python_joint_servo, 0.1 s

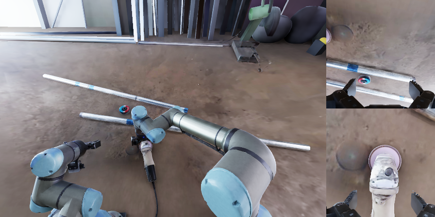R joints 128 -66 91 -115 -89 206, 403 161 133, -2 0 -100, 22 -97 0, 87. L joints 73 -142 143 -129 -77 -17, 340 432 295, 64 6 -77, -10 99 0, 88. Camera -41 66 971, 67 -3 -74, -4 -100 0
right.servo_j([2.234, -1.153, 1.595, -2.000, -1.555, 3.593])
right.gripper.move(0.087)
left.servo_j([1.279, -2.477, 2.495, -2.258, -1.335, -0.299])
left.gripper.move(0.088)

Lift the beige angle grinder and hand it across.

right.servo_j([2.232, -1.139, 1.617, -2.036, -1.555, 3.591])
